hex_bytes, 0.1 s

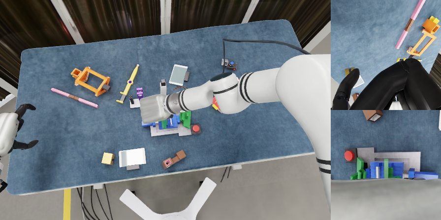R -7 689 235, 35 93 -13, -94 34 -8, 5, tips -14 100 99, -34 109 130, -30 86 77, -42 86 60, -61 81 54. L -376 581 173, 42 83 38, -4 -40 92, 85, tips 16 77 131, 33 148 143, 31 83 84, 45 84 67, 61 81 58. Camera 760, 0 93 36, 100 0 0

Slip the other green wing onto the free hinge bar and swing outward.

80080F7FB87E80181DFFF8008008008008008008008008008008008008008008008008008008008008001EB800800800800800800800800800800800800800800800
